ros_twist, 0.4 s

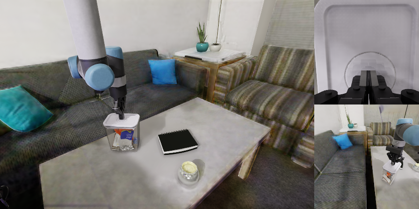R 540 7 186, -1 0 -100, 80 60 -1, 1. Camera 203 -531 572, 65 60 -48, 67 -74 -2

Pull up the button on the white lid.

twist: {linear: {x: 0.000, y: 0.001, z: -0.010}, angular: {x: 0.00, y: 0.00, z: 0.00}}
gripper: {position: 0.000}
